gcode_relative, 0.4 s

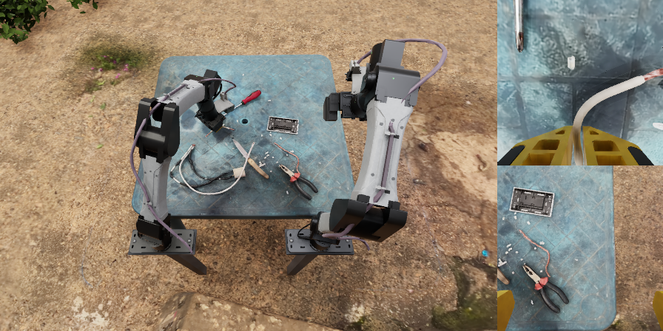R 271 -302 318, 48 -2 -88, -1 -100 2, 94. L 434 106 36, 8 -8 -99, -70 -72 0, 5. Camera -192 -46 885, 47 2 -88, 0 -100 -2

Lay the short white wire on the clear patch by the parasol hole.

T2 G91 G1 X-5.7 Y-41.7 Z-0.9 A0.0 B0.2 C-8.9 S0.0
